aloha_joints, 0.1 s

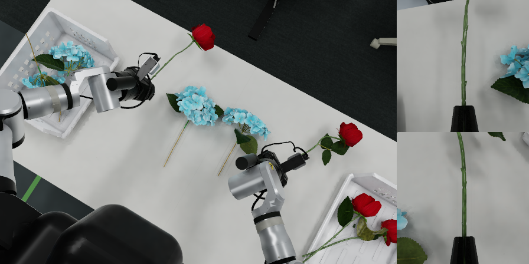R joints -53 -37 50 -76 -18 71 -2, 456 -233 90, 42 -27 -87, -54 -84 0, 4. L joints -57 58 -64 -75 50 32 54, 482 279 110, 50 -11 -86, -21 -98 0, 4. Camera 231 -73 1244, 17 10 -98, 51 -86 0
[-0.999, 1.014, -1.109, -1.315, 0.874, 0.564, 0.945, 0.04, -0.923, -0.642, 0.874, -1.335, -0.312, 1.239, -0.033, 0.04]

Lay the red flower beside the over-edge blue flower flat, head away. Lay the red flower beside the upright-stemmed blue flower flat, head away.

[-0.987, 1.011, -1.106, -1.326, 0.849, 0.567, 0.923, 0.00, -0.922, -0.644, 0.872, -1.335, -0.313, 1.241, -0.033, 0.00]
